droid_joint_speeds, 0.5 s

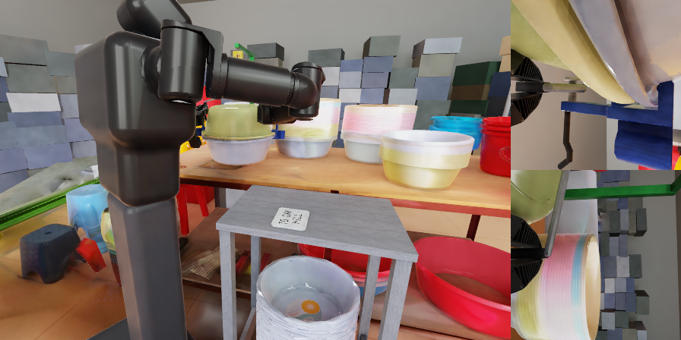R joints -85 -26 97 -92 -81 -11 -34, 646 93 317, 84 54 2, 54 -84 -1, 12. L joints -57 80 -89 -130 -144 21 -96, 457 383 310, 79 48 37, -52 85 1, 12. Camera -275 -706 360, 68 68 -28, 71 -71 0

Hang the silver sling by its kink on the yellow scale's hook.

[0.03, 0.01, 0.01, 0.02, 0.02, -0.02, 0.00, 1.00, 0.25, -0.03, 0.22, 0.04, -0.04, 0.00, 0.02, 1.00]
